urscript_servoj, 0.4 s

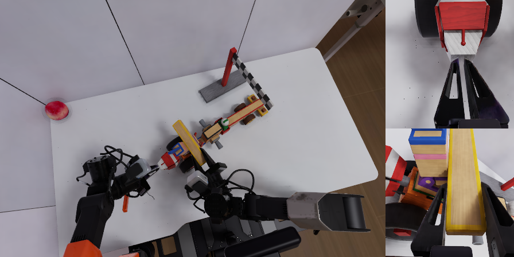R joints 72 111 -63 -27 -59 -12, 276 45 169, 95 21 -24, 30 -82 49, 31. L joints -5 90 -50 22 -45 55, 273 189 112, 24 -73 -64, -94 -34 3, 6. Camera 177 86 823, 27 -7 -96, -26 -97 0
servoj([1.2594, 1.9400, -1.0956, -0.4692, -1.0217, -0.2021]) # right
rq_move(169) # right
servoj([-0.0863, 1.5643, -0.8804, 0.3831, -0.7837, 0.9574]) # left
rq_move(239) # left

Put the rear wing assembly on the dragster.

servoj([1.2574, 1.9369, -1.0924, -0.4798, -1.0196, -0.1983]) # right
rq_move(255) # right
servoj([-0.1342, 1.5806, -0.8826, 0.3348, -0.7679, 0.9053]) # left
rq_move(240) # left
